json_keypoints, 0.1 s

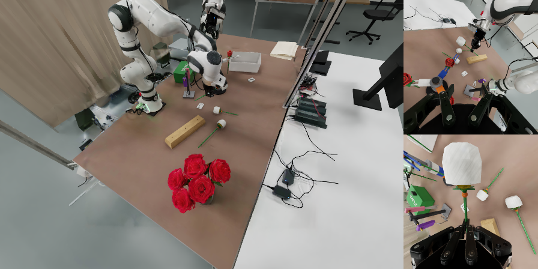R 458 -407 226, -29 30 -91, 76 -51 -41, 6. L 297 -94 415, 15 -68 -72, -63 -63 46, 76. Camera 871 -1132 882, -33 50 -80, 86 50 -5
{"right": {"points": [492.5, -442.7, 335.3, 447.8, -399.9, 231.6, 467.7, -413.2, 220.9]}, "left": {"points": [280.0, -12.1, 501.7, 267.5, -123.6, 437.6, 327.5, -63.7, 393.2]}}

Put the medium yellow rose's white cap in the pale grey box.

{"right": {"points": [454.7, -413.9, 356.7, 407.4, -371.5, 254.4, 426.3, -372.1, 247.4]}, "left": {"points": [323.7, -89.7, 490.6, 300.6, -196.5, 421.6, 376.5, -148.3, 388.2]}}
